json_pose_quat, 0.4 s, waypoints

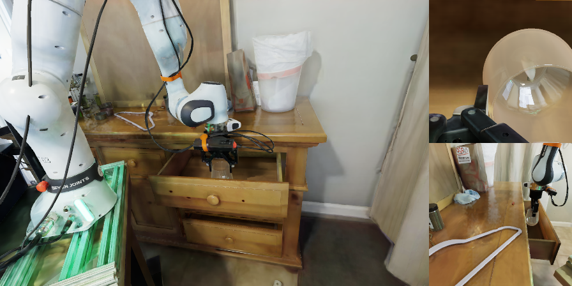R 436 81 -126, -1 0 -100, -83 56 1, 77. Camera 230 -579 348, 25 86 -45, 94 -33 -11
{"arm": {"position": [0.436, 0.081, -0.126], "rotation": [0.005, 0.470, -0.883, -0.004], "gripper": 0.077}}

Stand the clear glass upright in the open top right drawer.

{"arm": {"position": [0.439, 0.081, -0.151], "rotation": [-0.003, 0.474, -0.880, -0.002], "gripper": 0.038}}
